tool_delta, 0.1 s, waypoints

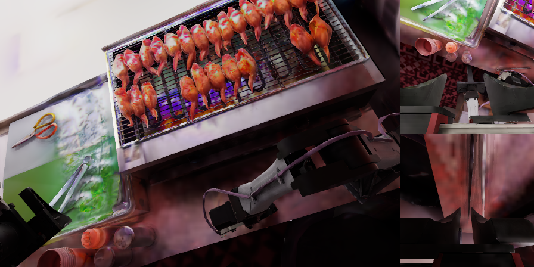R -21 853 80, 7 100 4, -45 0 89, 23. L -464 468 -3, -27 88 38, 81 0 58, 87. Camera 890, -26 90 35, 96 27 0

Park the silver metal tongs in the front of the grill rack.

R487505514501496503499 L500500500
